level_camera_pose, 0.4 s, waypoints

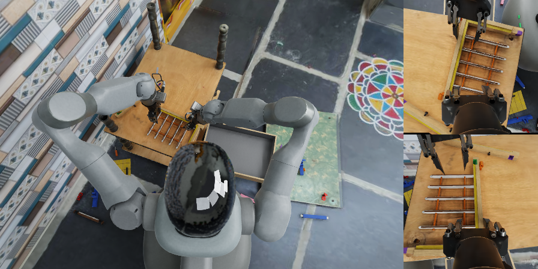R -63 1157 511, -45 87 21, 41 0 91, 52. L -202 1108 521, 5 100 1, -17 2 -98, 56. Camera 1533, 2 93 36, 100 -2 0
R484789378455587521541500591052 L450777380505600501483502402056

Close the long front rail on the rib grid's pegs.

R484789378455587520542501591012 L432775395513599508532504405042
